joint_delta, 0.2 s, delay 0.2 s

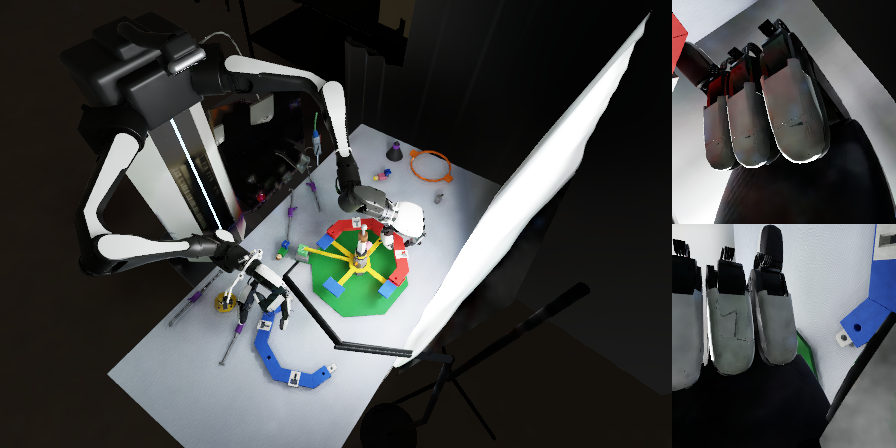R joints -47 -72 49 -116 -68 -5, 451 -202 80, 37 -49 -79, -84 -54 -6, 90, tips 35 125 70, 36 9 77, 23 74 8, 39 72 -5, 53 72 -17. L joints 14 -88 94 -113 -69 148, 583 221 98, 36 -34 -87, 69 72 0, 30, tips 30 -100 72, 31 -44 74, 20 -74 9, 32 -73 -5, 47 -73 -20. Camera 792 -290 1024, -36 40 -84, 74 67 0

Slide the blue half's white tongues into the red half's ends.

R492534515535544523505t500500500i500500500 L500500500500500500470t500500500r500500500
